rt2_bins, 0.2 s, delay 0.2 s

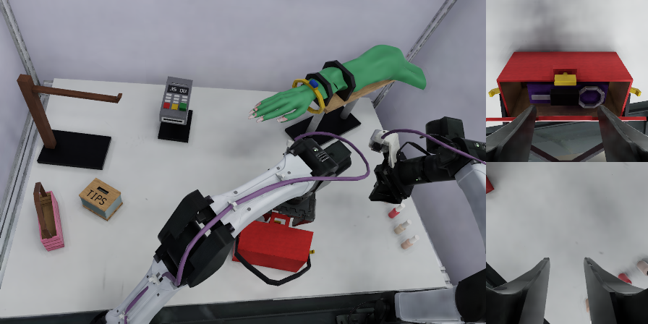R 275 -298 193, 35 44 -83, 77 -64 -1, 35. L 236 -67 138, 27 -7 -96, -22 -98 1, 64. Camera -118 200 859, 56 -21 -80, -11 -98 18

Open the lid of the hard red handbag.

0 128 128 128 128 128 128 154 128 128 128 129 129 128 185
